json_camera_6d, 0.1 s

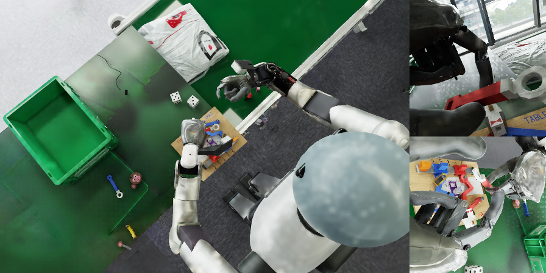R 82 -145 1013, -32 89 -32, -92 -22 31, 39, tips 94 96 105, 39 149 136, 15 103 70, -4 109 76, -20 105 68. L 1 -25 1103, 11 -14 98, 2 99 14, 12, tips 91 -112 95, 40 -131 129, 15 -102 70, -3 -112 70, -17 -107 70. Camera 1236, -1 -18 -98
{"right": {"position": [0.082, -0.145, 1.013], "rotation": [-0.210, -0.391, -0.896, -0.924, -0.221, 0.313], "gripper": 0.039, "thumb": [0.094, 0.096, 0.105], "index": [0.039, 0.149, 0.136], "middle": [0.015, 0.103, 0.070], "ring": [-0.004, 0.109, 0.076], "little": [-0.020, 0.105, 0.068]}, "left": {"position": [0.001, -0.025, 1.103], "rotation": [0.994, -0.001, -0.112, 0.017, 0.990, 0.141], "gripper": 0.012, "thumb": [0.091, -0.112, 0.095], "index": [0.040, -0.131, 0.129], "middle": [0.015, -0.102, 0.070], "ring": [-0.003, -0.112, 0.070], "little": [-0.017, -0.107, 0.070]}}

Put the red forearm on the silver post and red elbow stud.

{"right": {"position": [0.082, -0.145, 1.013], "rotation": [-0.210, -0.391, -0.896, -0.924, -0.220, 0.313], "gripper": 0.043, "thumb": [0.093, 0.097, 0.105], "index": [0.039, 0.149, 0.136], "middle": [0.015, 0.103, 0.070], "ring": [-0.004, 0.109, 0.076], "little": [-0.020, 0.105, 0.068]}, "left": {"position": [-0.009, -0.016, 1.119], "rotation": [0.996, 0.089, -0.029, -0.088, 0.995, 0.043], "gripper": 0.000, "thumb": [0.091, -0.112, 0.095], "index": [0.040, -0.132, 0.129], "middle": [0.015, -0.101, 0.070], "ring": [-0.003, -0.112, 0.070], "little": [-0.017, -0.107, 0.070]}}
